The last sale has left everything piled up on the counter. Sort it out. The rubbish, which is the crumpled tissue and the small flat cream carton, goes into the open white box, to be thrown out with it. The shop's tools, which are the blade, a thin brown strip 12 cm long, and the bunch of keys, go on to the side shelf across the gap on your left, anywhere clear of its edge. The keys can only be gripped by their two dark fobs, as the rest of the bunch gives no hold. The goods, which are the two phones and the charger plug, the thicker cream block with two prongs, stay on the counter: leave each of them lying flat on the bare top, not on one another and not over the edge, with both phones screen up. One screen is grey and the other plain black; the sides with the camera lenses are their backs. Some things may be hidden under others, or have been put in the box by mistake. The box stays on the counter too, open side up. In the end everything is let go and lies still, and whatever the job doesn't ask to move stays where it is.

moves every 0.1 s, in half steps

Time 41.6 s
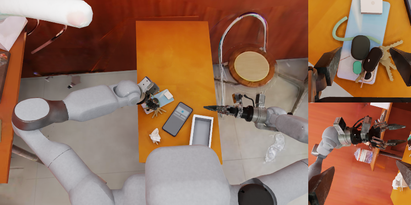C568 R548770356401493515499594534087e645704293 L494806377533590528564501423068e399697318

L495562494
L497552493e525490520
L501534498e529472521
L494522498
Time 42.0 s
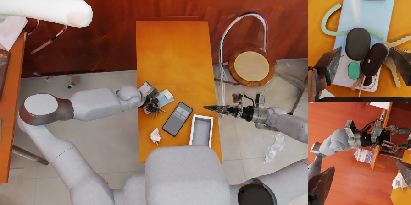C568 R548770356401493515499594534087e645704293 L494815376533590528564500423068e403697321

L494510501
L498504499e507492505
Le505492503
hold
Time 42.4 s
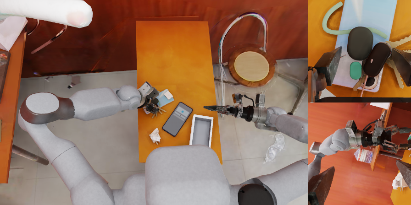C568 R548770356401493515499594534087e645704293 L494816376533590528564500423068e404696322

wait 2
L501504498
L500508500
L498506499
L498506496e511486505
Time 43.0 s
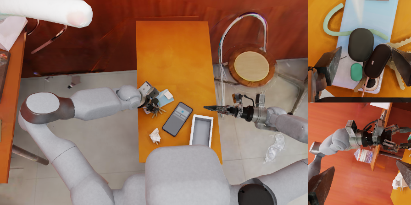C568 R548770356401493515499594534087e645704293 L494816377533590528564500423068e404696322

L499506494e511486505
L497506493
L497506493
L497506493
L496506495
L496506495
L496500495
L496496495
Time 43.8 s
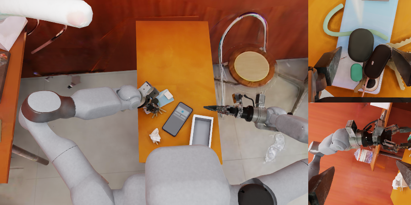C568 R548770356401493515499594534087e645704293 L494816376533590528564501423068e405694322

L498496496497500500460
L501496498498498499460e509484504
L501500498500498500460e509486504
L497502500502500501460
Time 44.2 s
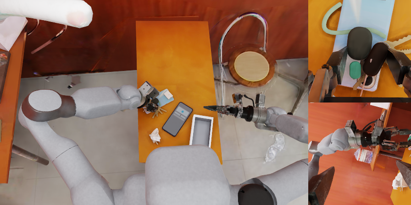C568 R548770356401493515499594534087e645704293 L494815376533590527565500424051e406692323

L497500500500500500460
L497500500500500500460
L497478500
L497454500
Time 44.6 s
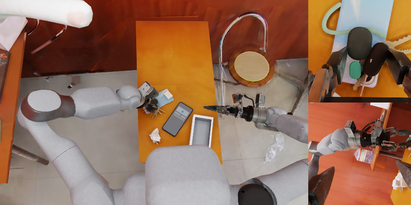C568 R548770356401493515499594534087e645704293 L493814374532591526565499424051e406691322

L504442508
L509442511e510446493
L509462509e514456498
L503480510
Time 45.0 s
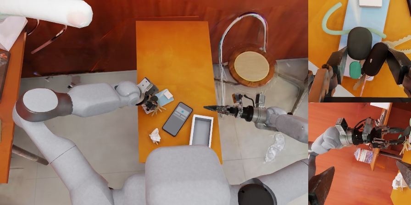C568 R548770356401493515499594534087e645704293 L493807375532591527565499424051e406684320

L504492505
L507492505
L508492506
L507492507
L505492506
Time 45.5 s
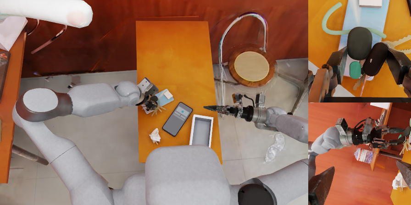C568 R548770356401493515499594534087e645704293 L494806375532591527565499424051e406683320

L504494505
L503496502
hold
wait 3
L476484493500494500490
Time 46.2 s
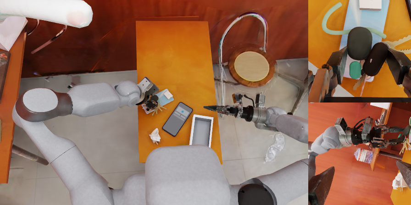C568 R548770356401493515499594534087e645704293 L494805375533590527565499424051e405683319

L452466485500490500490
L408470471500480503490
L384482459499472502490e430474413
L372496448497470500490e426484400
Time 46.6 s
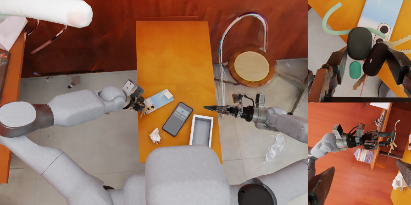C568 R548770356401493515499594534087e645704293 L475800370528591532576500435051e393680305

L373498451500472500490
L373500451500472500490
L376502450499470502490
L376502453500470500490e446532370
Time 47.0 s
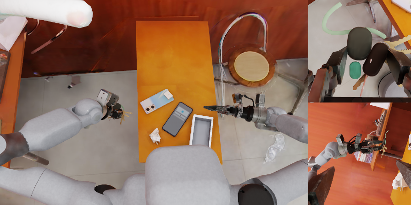C568 R548770356401493515499594534087e645704293 L448799361519590538588501453051e379684280

L376502453498470499490e452550357
L375502452498470499490
L378500457501470498490
L384500459501468498490
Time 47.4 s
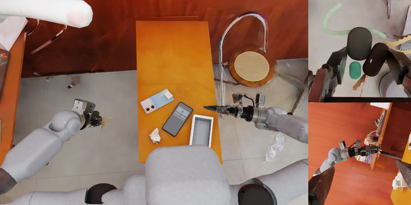C568 R548770356401493515499594534087e645704293 L427800353514590541596499471051e373693255

L368500462490464507490e572270551
L371504464487472515490e559344538
L439504489496490509490
L500506493
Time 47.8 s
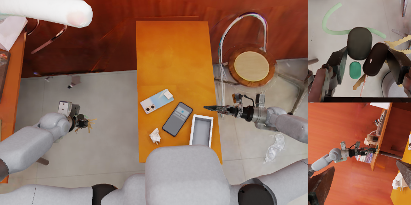C568 R548770356401493515499594534087e645704293 L410800349504593538599503484051e380668261

L501504496
L501502496
L501502496
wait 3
L503502502e497506500
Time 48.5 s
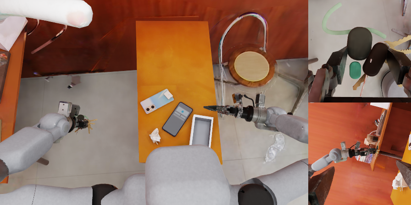C568 R548770356401493515499594534087e645704293 L411800349504593537599502484051e380669261

L515506510502502497490e492518501
L527510524506504492490e483536503
L536512538508502489490e476556503
L541512546509500487490e473572500
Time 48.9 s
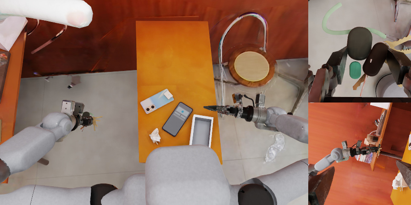C568 R548770356401493515499594534087e645704293 L417802354511591541598496483051e377677261

L536510553512498487490e473586490
L522506555514492483490e474596479
L502502556516486484490e478602465
L471500551518480486490e484604450
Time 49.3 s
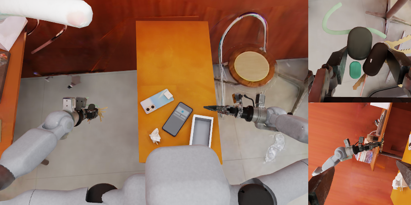C568 R548770356401493515499594534087e645704293 L421803365518584552598486488051e372697255

L439500540517474487490e493602434
L401502525514466490490e504596419
L358502502512460497490e514582404
L325504476510456500490e525570397
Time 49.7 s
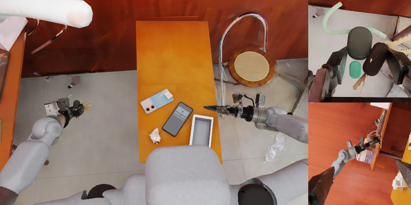C568 R548770356401493515499594534087e645704293 L400803368508577563598481510051e373715238

L300502446507452505490e534552391
L284500414505450511490e540534389
L281492387502450514490e545518392
L287484365498452516490e548504402
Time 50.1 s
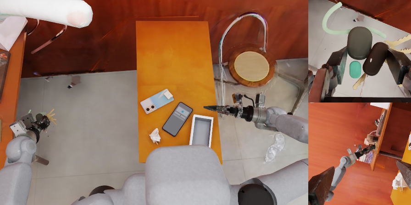C568 R548770356401493515499594534087e645704293 L357803350481575564589486543051e381722216

L306476356494458518490e547494413
L333470358494464518490e542488427
L368466376496470517490e538484441
L402472400496478512490e527484458
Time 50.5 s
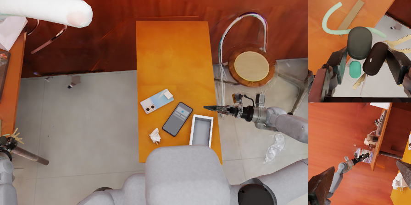C568 R548770356401493515499594534087e645704293 L327797323458573554577497563051e390720202

L443480442497488508490e516490477
L476490475498494503490e506496492
L493496495
hold
